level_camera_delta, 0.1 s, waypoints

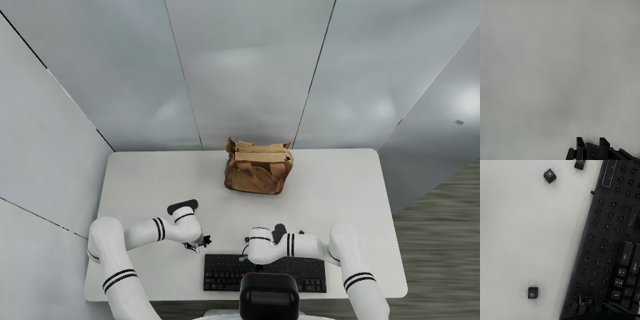R 44 1191 174, 0 100 1, 28 1 -96, 14. L -156 1174 226, 0 100 0, 96 0 27, 25. Camera 1246, -1 90 43, 100 1 0

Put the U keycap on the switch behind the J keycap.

R470502477500531500486 L492501503500503499501
